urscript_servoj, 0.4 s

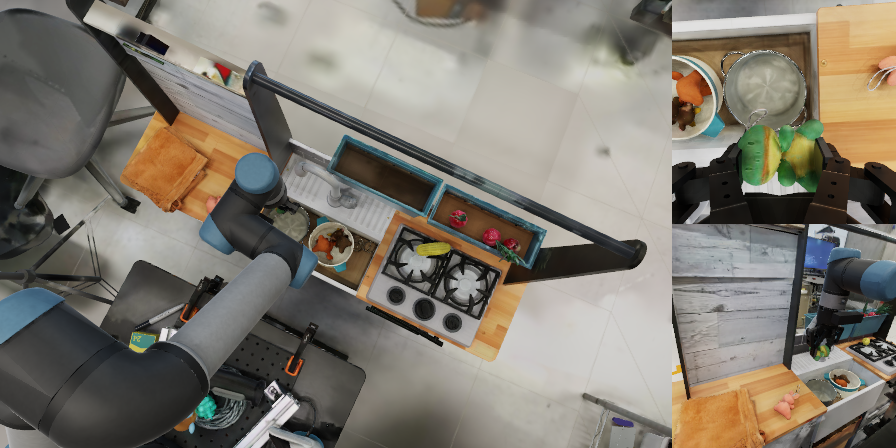R joints -186 -45 97 -142 -90 176, 650 69 228, 0 0 -100, 3 100 0, 47. Camera 532 -157 1312, 13 7 -99, 47 -88 0
servoj([-3.2415, -0.7928, 1.6997, -2.4778, -1.5702, 3.0721])
rq_move(115)

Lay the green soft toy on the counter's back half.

servoj([-3.0569, -0.6781, 1.4891, -2.3770, -1.5746, 3.3635])
rq_move(234)
